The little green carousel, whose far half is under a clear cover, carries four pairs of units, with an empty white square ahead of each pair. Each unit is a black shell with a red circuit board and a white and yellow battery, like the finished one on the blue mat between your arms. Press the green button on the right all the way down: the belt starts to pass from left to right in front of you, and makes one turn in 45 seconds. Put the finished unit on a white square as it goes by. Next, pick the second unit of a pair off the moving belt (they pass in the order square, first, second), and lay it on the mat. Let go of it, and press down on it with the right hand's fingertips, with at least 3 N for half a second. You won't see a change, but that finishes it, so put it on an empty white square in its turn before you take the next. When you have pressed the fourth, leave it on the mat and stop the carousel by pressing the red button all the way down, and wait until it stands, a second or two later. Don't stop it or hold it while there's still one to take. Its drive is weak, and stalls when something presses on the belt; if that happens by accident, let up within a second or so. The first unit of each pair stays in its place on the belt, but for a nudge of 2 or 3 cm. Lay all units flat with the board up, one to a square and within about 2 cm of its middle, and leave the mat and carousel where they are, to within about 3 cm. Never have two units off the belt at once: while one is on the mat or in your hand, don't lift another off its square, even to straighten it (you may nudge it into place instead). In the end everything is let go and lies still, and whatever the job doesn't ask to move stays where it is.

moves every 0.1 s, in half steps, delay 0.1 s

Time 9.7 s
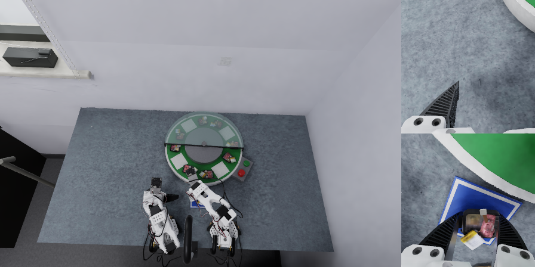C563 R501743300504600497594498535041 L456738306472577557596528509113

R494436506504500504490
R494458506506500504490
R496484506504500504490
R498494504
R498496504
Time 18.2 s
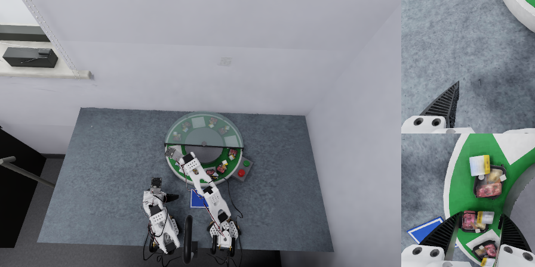C563 R490731325499600505547496588045 L456738306472577557596528509113

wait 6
R498514502498496498500
R496528504494492496500
R498534502492490494500
R502532498490488492500
R506526496492490494500
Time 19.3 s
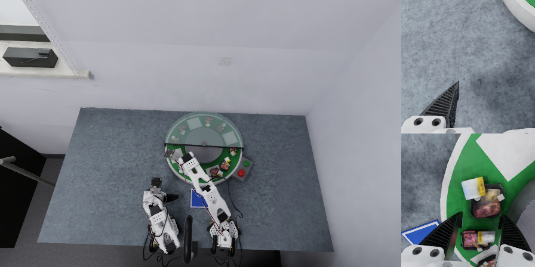C563 R490737325502600500540499592045 L456738306472577557596528509113

R508524496496492498500
R510512498498492498500
R514502499498494498500
R514500505498494500494
R514502505498494500494
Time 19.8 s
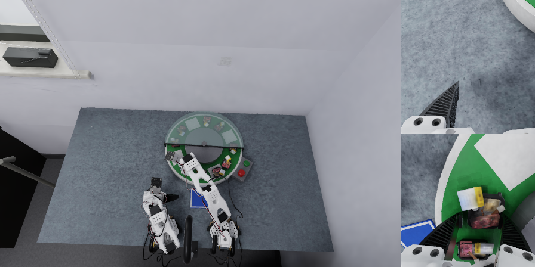C563 R492739325503600500532500595043 L456738306472577557596528509113

R512500503500494500481
R512500497500494500484
R512494495498494500489
R510488494498492498489
R508478498500496500489
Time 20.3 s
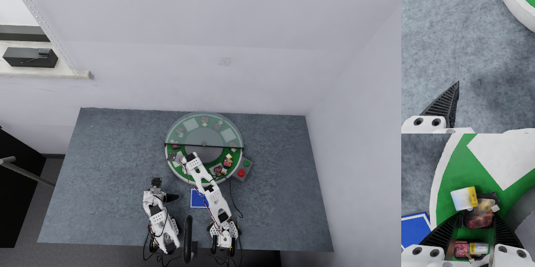C563 R494739325503600500526499597036 L456738306472577557596528509113

R502468498
R500466500504500502490
R498466504508500504490
R500478502506500504490
R500488502
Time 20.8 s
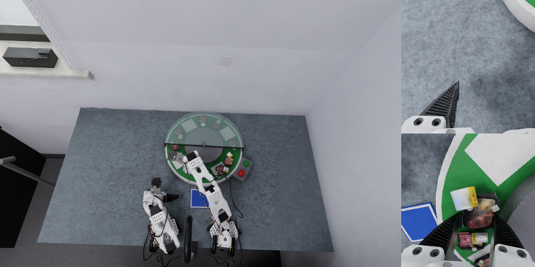C563 R495733325502600500526499597036 L456738306472577557596528509113

R502494500
hold
R500496500
R500496500
hold
